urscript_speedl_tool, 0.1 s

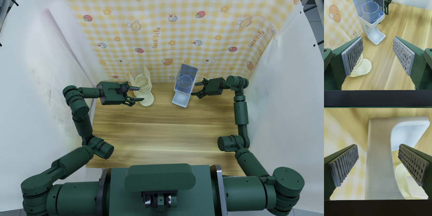R 200 1213 583, -61 75 26, -39 0 -92, 64. L -115 945 429, 66 69 29, 35 6 -94, 50. Camera 1302, 0 94 35, 100 0 0

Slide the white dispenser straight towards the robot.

speedl(in_tool([-0.003, 0.001, 0.024, 0.00, 0.00, 0.00]), a=5) # right
rq_move(59) # right
speedl(in_tool([0.012, 0.009, 0.022, -0.02, 0.02, 0.09]), a=5) # left
rq_move(107) # left
